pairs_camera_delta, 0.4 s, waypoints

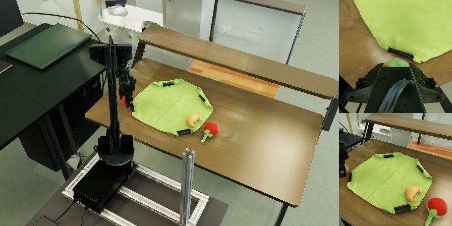R -163 -46 1221, 0 71 70, 51 60 -61, 41. Camera 858, 0 -72 -70

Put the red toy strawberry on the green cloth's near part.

position x=+100 y=+14 z=-24 rotation rx=-0.2 ry=-8.1 rz=-7.8 grip=-41
